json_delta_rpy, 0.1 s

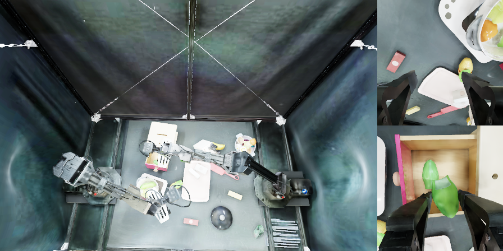R 151 146 107, 15 34 -93, 98 -15 10, 35. L -102 112 142, 15 -26 -95, 87 49 0, 61. Camera -203 10 1244, 43 -1 -90, 1 -100 1

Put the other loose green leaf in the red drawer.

{"right": {"position": {"x": 0.1, "y": 0.3, "z": -5.7}, "rotation": {"roll": -0.4, "pitch": 0.1, "yaw": 0.1}, "grip": 0.00}}
